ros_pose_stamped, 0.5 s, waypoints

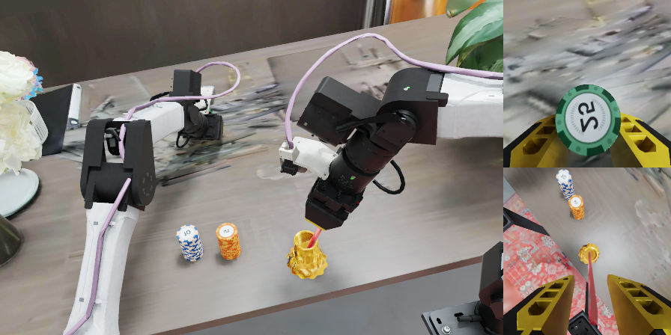R 173 -73 177, 25 32 -91, 80 -60 0, 44. L 615 84 19, 63 -23 -74, -34 -94 0, 39. Camera -242 72 701, 71 -7 -70, -19 -98 -9
right_pose: {position: {x: 0.1726, y: -0.0727, z: 0.1770}, orientation: {x: -0.875, y: -0.438, z: -0.186, w: 0.091}}
right_gripper: {position: 0.0441}
left_pose: {position: {x: 0.6153, y: 0.0845, z: 0.0190}, orientation: {x: 0.919, y: -0.163, z: 0.353, w: 0.063}}
left_gripper: {position: 0.0391}

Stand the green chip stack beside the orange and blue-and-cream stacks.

right_pose: {position: {x: 0.1719, y: -0.0739, z: 0.2090}, orientation: {x: -0.864, y: -0.432, z: -0.232, w: 0.116}}
right_gripper: {position: 0.0455}
left_pose: {position: {x: 0.5045, y: 0.0981, z: 0.1242}, orientation: {x: 0.912, y: -0.184, z: 0.360, w: 0.072}}
left_gripper: {position: 0.0000}
